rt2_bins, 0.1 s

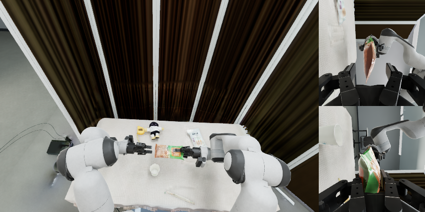R 467 -52 188, 0 100 0, 1 0 100, 28. L 468 133 187, -1 -100 0, 0 0 100, 56. Camera -45 60 1150, 70 3 -72, 6 -100 3

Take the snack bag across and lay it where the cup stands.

0 128 128 128 128 128 128 170 128 120 128 129 127 128 87
